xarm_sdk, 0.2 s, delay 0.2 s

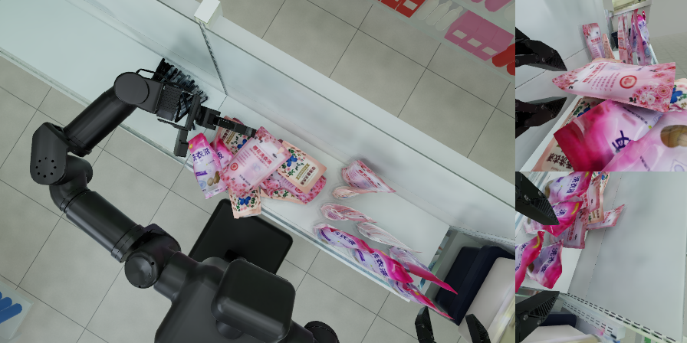R 267 -444 264, 77 29 -57, 37 -93 3, 103. L 414 212 132, 28 -83 -49, 8 53 -85, 45. Camera 265 93 989, 7 4 -100, 51 -86 0
right.set_servo_cartesian([267.4, -444.2, 264.5, 177.2, -55.3, 24.0])
right.set_gripper_position(850)
left.set_servo_cartesian([414.2, 211.8, 132.2, -119.9, 12.3, -168.4])
left.set_gripper_position(371)

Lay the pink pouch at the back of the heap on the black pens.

left.set_servo_cartesian([417.1, 194.1, 122.0, -120.0, 12.0, -168.7])
left.set_gripper_position(361)
